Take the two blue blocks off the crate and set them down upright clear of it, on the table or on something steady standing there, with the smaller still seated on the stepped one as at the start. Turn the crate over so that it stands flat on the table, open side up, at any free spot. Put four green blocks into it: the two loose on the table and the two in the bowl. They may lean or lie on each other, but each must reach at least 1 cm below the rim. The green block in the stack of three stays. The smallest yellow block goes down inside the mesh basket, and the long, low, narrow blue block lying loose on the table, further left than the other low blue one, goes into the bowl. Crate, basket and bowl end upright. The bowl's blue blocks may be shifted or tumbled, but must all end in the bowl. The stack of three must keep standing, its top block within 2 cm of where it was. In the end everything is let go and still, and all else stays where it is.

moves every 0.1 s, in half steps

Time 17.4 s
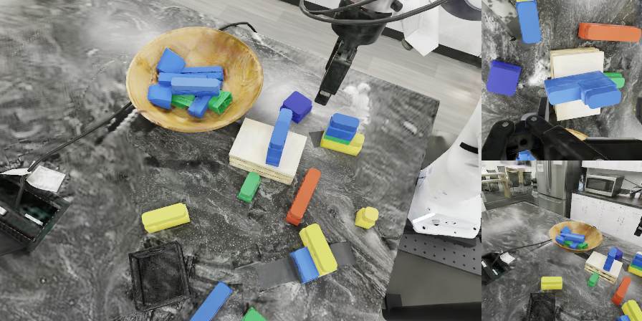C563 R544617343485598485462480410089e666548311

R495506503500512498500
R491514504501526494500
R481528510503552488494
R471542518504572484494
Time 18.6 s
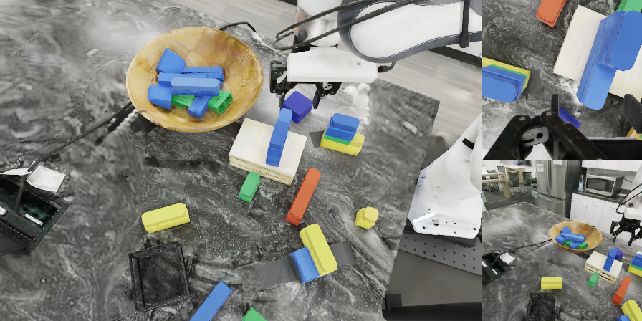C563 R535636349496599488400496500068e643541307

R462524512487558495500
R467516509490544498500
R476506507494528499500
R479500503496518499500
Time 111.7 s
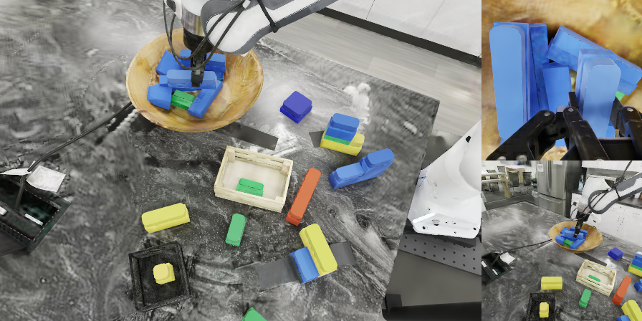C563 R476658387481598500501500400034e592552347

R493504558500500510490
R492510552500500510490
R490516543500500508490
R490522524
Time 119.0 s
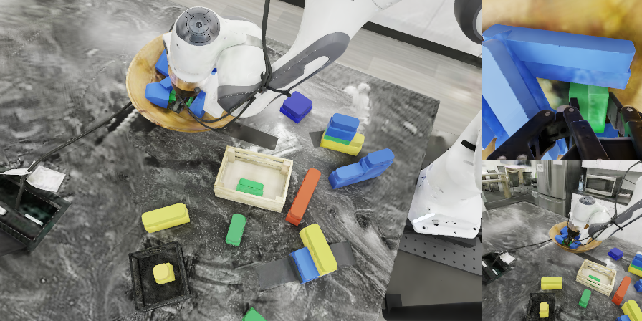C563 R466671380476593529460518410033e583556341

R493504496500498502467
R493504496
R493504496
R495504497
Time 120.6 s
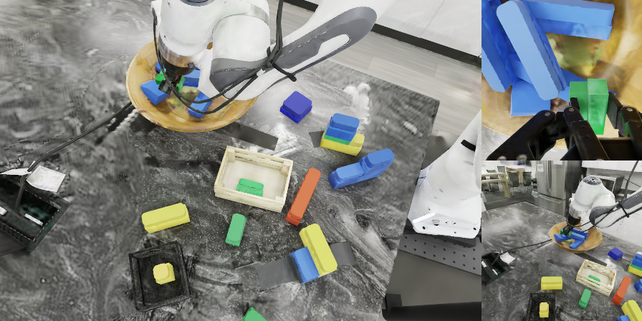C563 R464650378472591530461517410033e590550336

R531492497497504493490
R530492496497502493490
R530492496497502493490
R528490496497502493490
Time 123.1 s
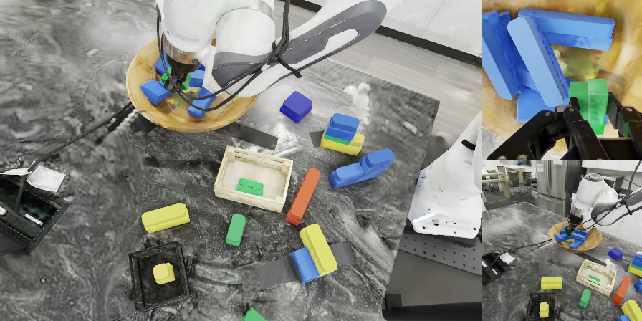C563 R468649377476593529461518410033e593548335

R511468488
R535464463498498500490
R562464442496498499490
R602470410495496497490
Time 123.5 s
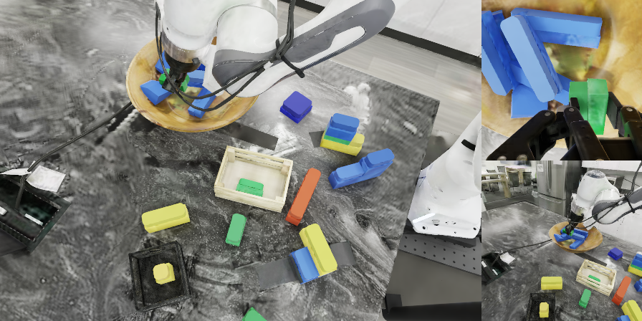C563 R468646372474593526462515409033e596546333

R636476389493496494490
R657478378495496495490
R668480374495496495490
R672482375495496495490
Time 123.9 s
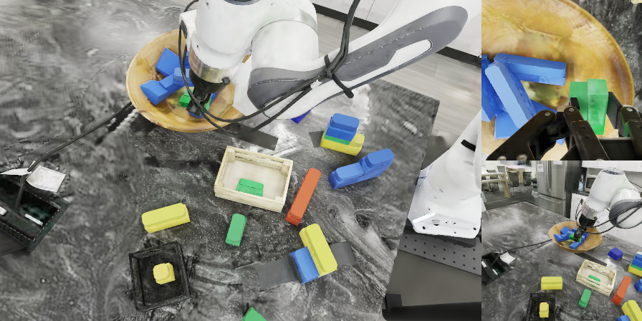C563 R484643354475595520465510407033e610541324

R673484379495496497490
R672486381497496497490
R674486385497496495490
R661492395497496495490
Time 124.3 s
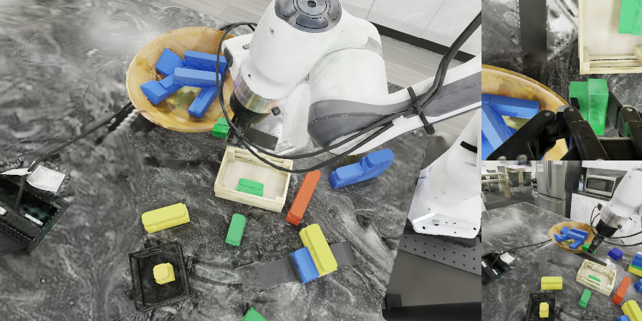C563 R503641334476596515468507405033e630539314

R650496407497496497490
R619512435
R596526458498500498490
R570544481
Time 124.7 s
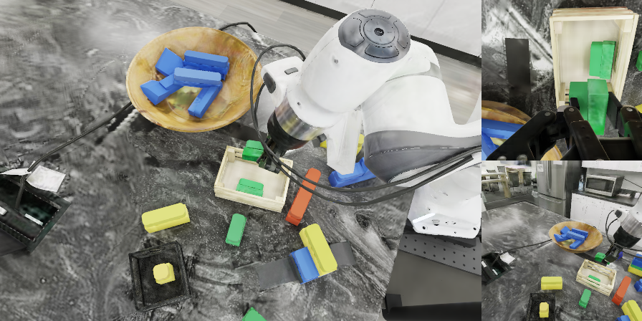C563 R518642322476596512471505404033e645541310

R549558493
R529570500
R515580505
R506588508
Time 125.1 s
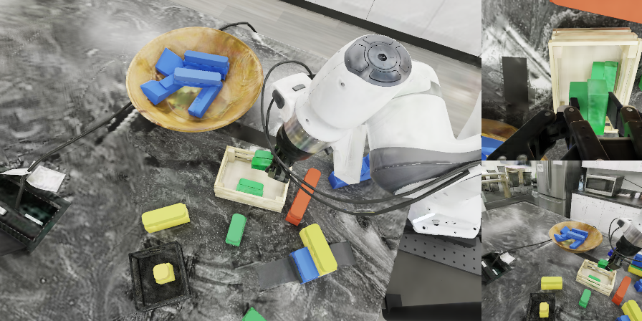C563 R521651321477597512472505404033e645541310

R504592511
R503582513502506500490
R503570513502506500490
R503554513502506500490
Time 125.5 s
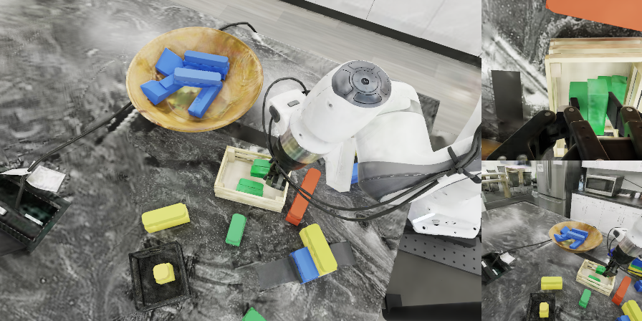C563 R521661322477597511472504404033e637539311

R505546513504506501490
R508532512504504501490
R508522510
R508514508504504501514
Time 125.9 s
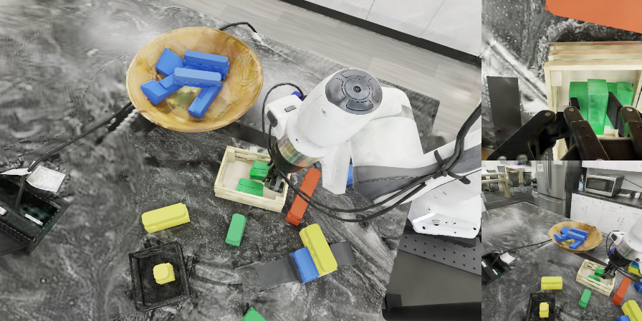C563 R521665322478597511472504404033e633539312

R508508510503504503508
R508508510503506503508
R508508510503506503500
R508508508
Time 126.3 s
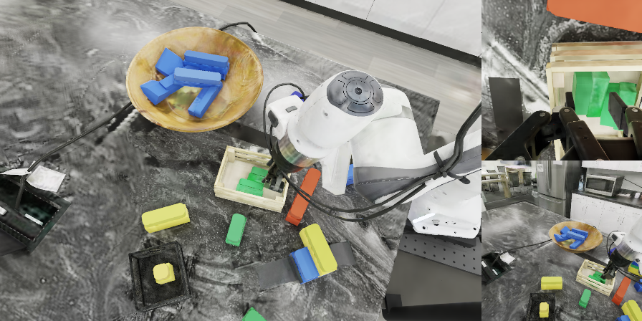C563 R521666323477597512471505405041e633539312

R507506504
R503502503
hold
hold
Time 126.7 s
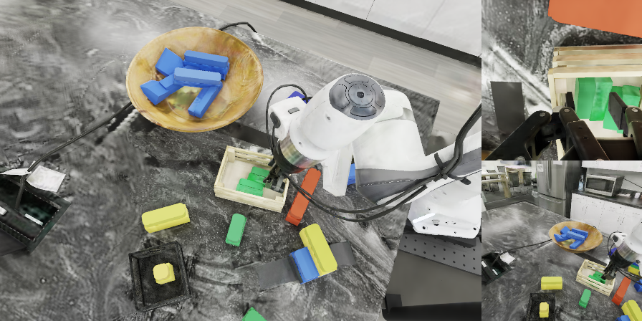C563 R522667323477596513469505405041e633539311

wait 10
R505482497
R507464495
R501440480499488496500
R496424464497476493500
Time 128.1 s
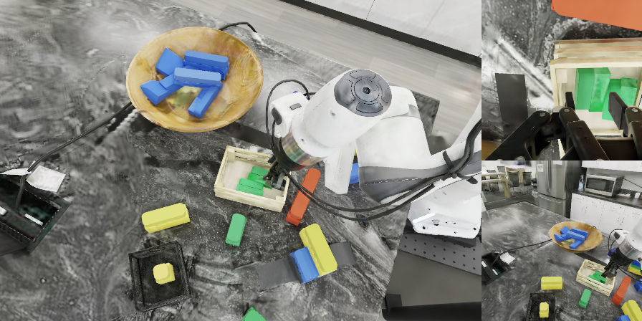C563 R521662323475596514471506404041e637539311

R482440443495440487506
R470462432492410480506
R460490421494388474509
R450506415494380472500
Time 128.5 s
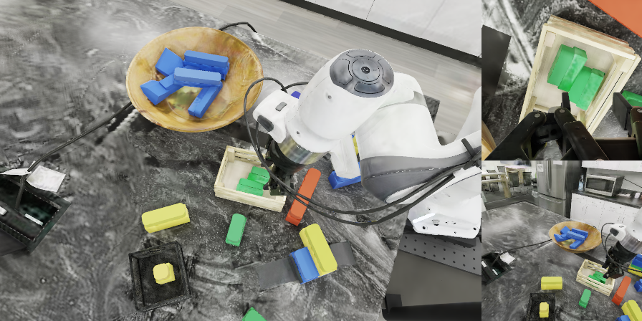C563 R518654315478597505514508401050e638539314

R439518408497376469507
R433522405499374469500
R432522409503380470507
R433522413504386472500
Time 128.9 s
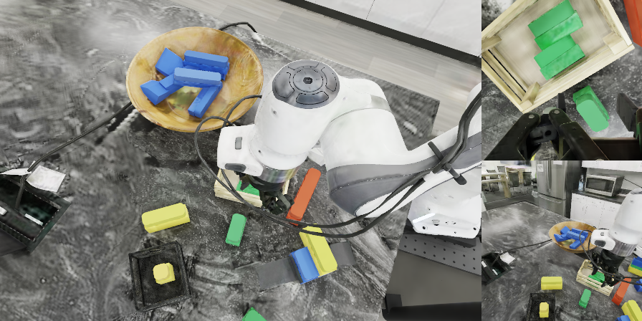C563 R511655302489599499569507428058e625539318

R443520428505402477505
R450518440506416481500
R461514456505436485500
R471510467505452487500
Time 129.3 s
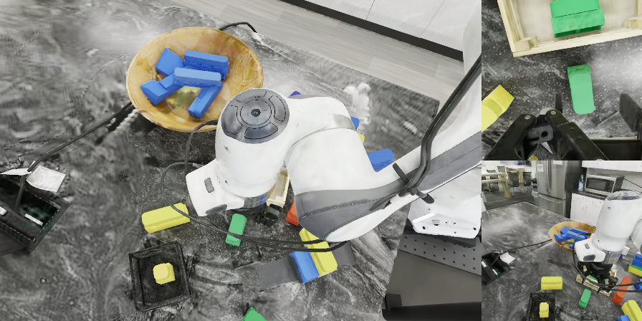C563 R504657295496600500592504461062e613540317

R483508478502468490500
R489506485500480492500
R494504488500488492500
R498504491499492494500
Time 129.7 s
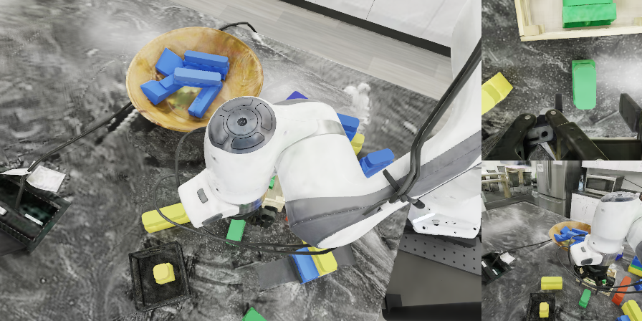C563 R503657293497600500595503468062e610541317

R498504491499494494500
R498504491499494494500
R497504493499494494500
R497504495
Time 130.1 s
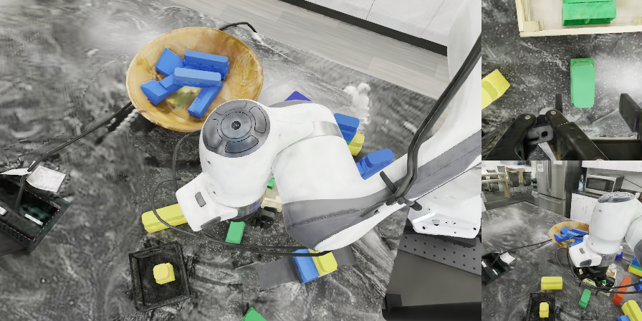C563 R503657292499600501596501471062e609541317

R497504497
hold
hold
hold
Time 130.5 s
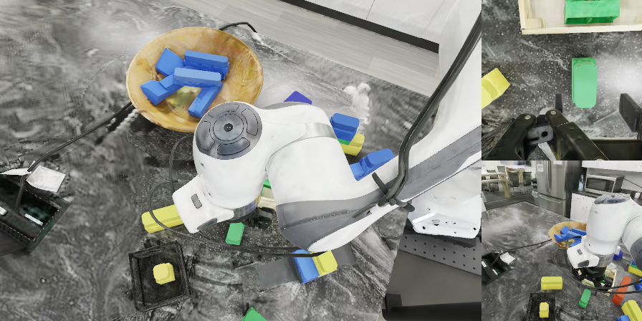C563 R502658292500600500596500472062e607541316

R504496501
R504498499
R504498499
R504498499
R504498499
R504498501
R504498501
R504498501
R504498501
R504498501
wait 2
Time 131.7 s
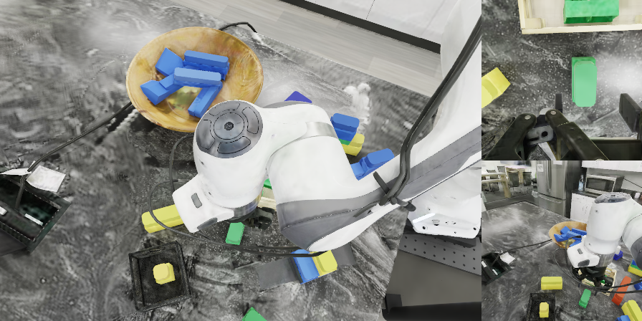C563 R502658292500600500596500471062e608541316

hold
hold
hold
hold
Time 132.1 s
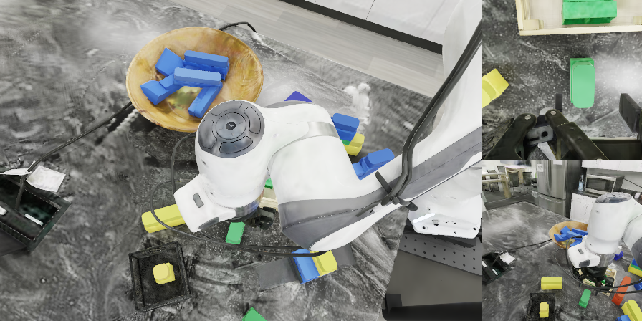C563 R503658292500600500596500471062e608541317

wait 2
R498516500
R498532500
R498552500
R492570498
R486580497
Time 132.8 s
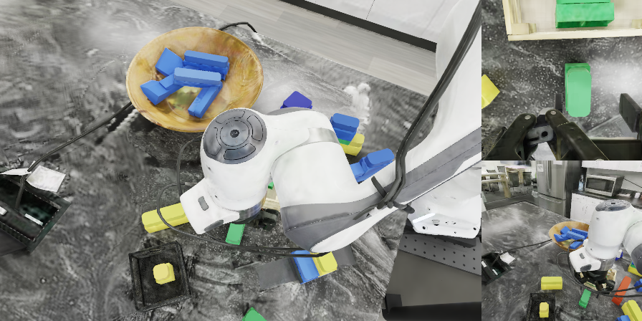C563 R505663293502600500596498471062e607542316

R482584496
R480572498
R480558499
R480538499501498504460
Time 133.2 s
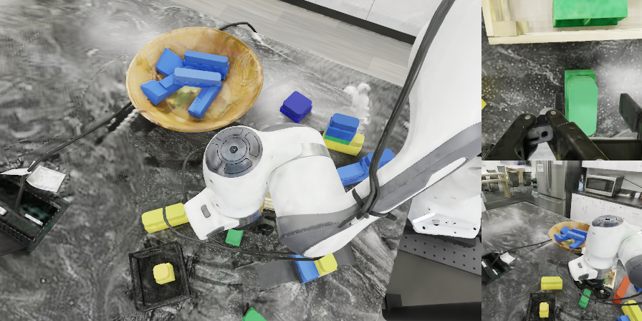C563 R505672292503600499596497471060e602543316

R482524500503498505460
R482514500503498507460
R482510500503498507460
R482510500503498505463
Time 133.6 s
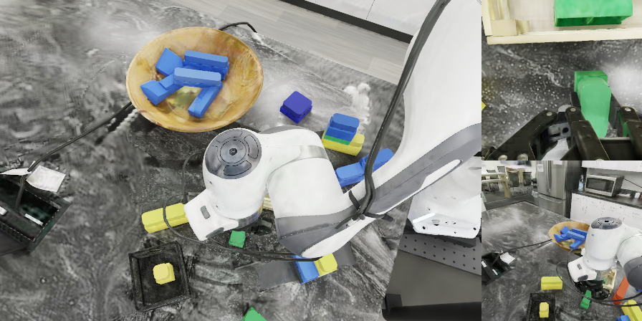C563 R505673292502600499596498471031e601543316

R484512500503498505470
R485512501501500504470
R490512500502500502470
R494512499
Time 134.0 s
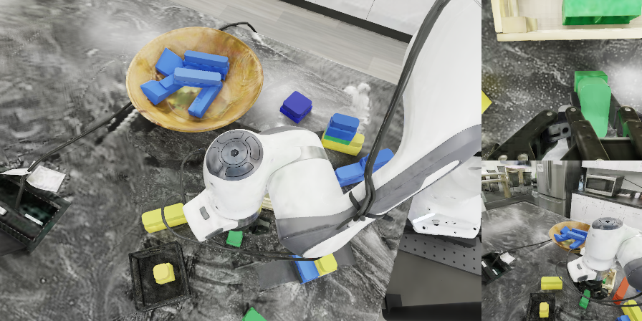C563 R503673292500600500596500473030e600544316

R496512499
R496512499
R498512500
R498488500
R498466500
R498434500
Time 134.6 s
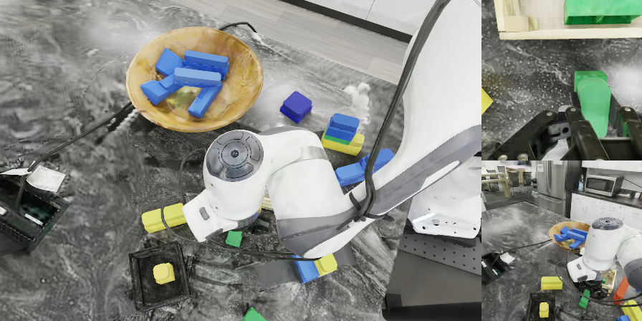C563 R503672292499600500596501473030e601543316

R498404500
R506398501
R512402501
R518426500
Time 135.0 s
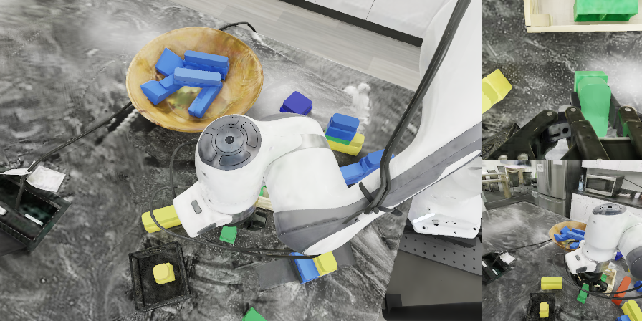C563 R500663292498600501596502473030e604542316

R521450499499502496490
R521466499497502493490
R521474497497502493490
R521474497497502493490
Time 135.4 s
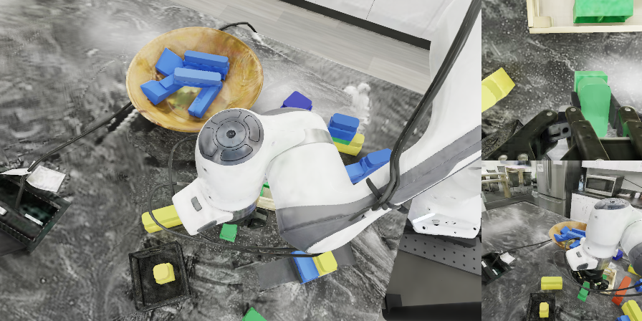C563 R500661293498600501596502473030e606542316

R519474496497502493490
R517476498
R513480499
R508488500
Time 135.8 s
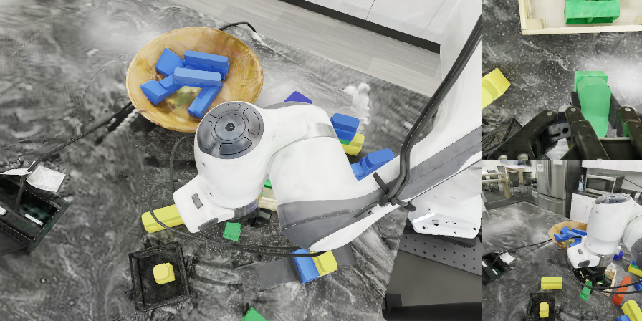C563 R502657292500600500596500472030e608541316

R504496499
hold
R500506500
R500506502
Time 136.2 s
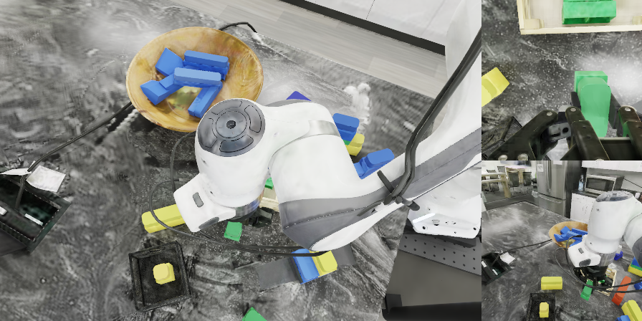C563 R503657292500600500596500472030e609541317

R500506502
R500506500
R500506500
R498506500
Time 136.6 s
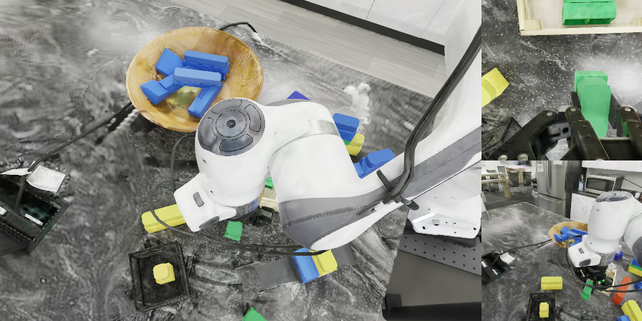C563 R503657292501600500596500472030e609541317

R498504500
R496504499
R496502499
hold
